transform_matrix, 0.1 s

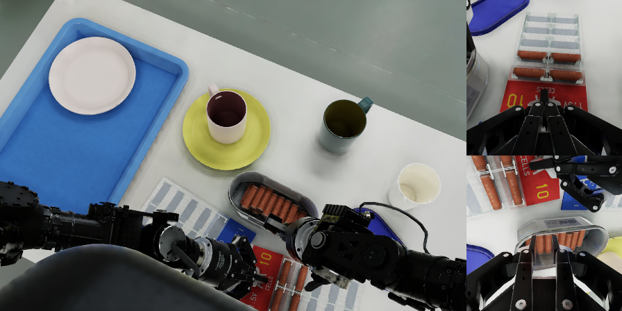R 304 -44 84, 17 25 -95, 1 97 26, 24. L 217 -31 18, 15 -69 -71, -98 -21 0, 0. Camera 112 -23 1000, 30 14 -95, 42 -91 0
right matrix: -0.986 0.013 0.168 0.304 0.056 0.966 0.254 -0.044 -0.159 0.260 -0.953 0.084; gripper: 0.024
left matrix: 0.143 -0.979 0.147 0.217 -0.694 -0.205 -0.690 -0.031 0.706 -0.003 -0.708 0.018; gripper: 0.000

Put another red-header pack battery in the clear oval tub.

right matrix: -0.996 -0.053 0.072 0.251 -0.038 0.981 0.189 -0.083 -0.081 0.186 -0.979 0.087
left matrix: 0.141 -0.979 0.148 0.217 -0.693 -0.204 -0.691 -0.031 0.707 -0.005 -0.708 0.018
